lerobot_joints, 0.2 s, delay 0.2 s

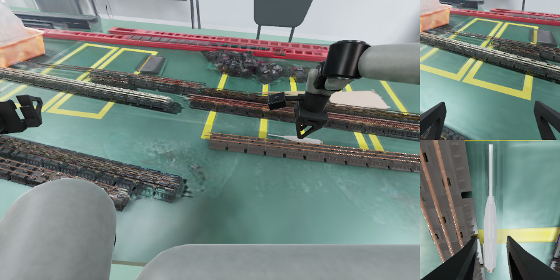R joints -74 50 -75 -101 13 52 -61, 494 -200 38, 0 0 -100, 97 -22 0, 30. L joints 17 26 64 -138 35 59 -27, 455 501 159, 95 17 -26, 18 -98 -1, 89. Torso joints 478. Base. Camera 65 59 442, 70 0 -72, 0 -100 0
{"right_j1.pos": -73.8, "right_j2.pos": 49.5, "right_j3.pos": -75.0, "right_j4.pos": -100.7, "right_j5.pos": 13.3, "right_j6.pos": 52.0, "right_j7.pos": -60.9, "right_grip.pos": 33, "left_j1.pos": 17.5, "left_j2.pos": 25.6, "left_j3.pos": 64.4, "left_j4.pos": -138.2, "left_j5.pos": 35.1, "left_j6.pos": 59.3, "left_j7.pos": -27.0, "left_grip.pos": 99, "t1.pos": 478.1, "forward.pos": 0.0, "left.pos": 0.0, "turn_left.pos": 0.0}

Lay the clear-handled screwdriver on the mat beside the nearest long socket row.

{"right_j1.pos": -72.1, "right_j2.pos": 48.7, "right_j3.pos": -75.0, "right_j4.pos": -99.3, "right_j5.pos": 12.8, "right_j6.pos": 51.4, "right_j7.pos": -60.0, "right_grip.pos": 34, "left_j1.pos": 17.5, "left_j2.pos": 25.6, "left_j3.pos": 64.4, "left_j4.pos": -138.2, "left_j5.pos": 35.1, "left_j6.pos": 59.3, "left_j7.pos": -27.0, "left_grip.pos": 99, "t1.pos": 478.1, "forward.pos": 0.0, "left.pos": 0.0, "turn_left.pos": 0.0}
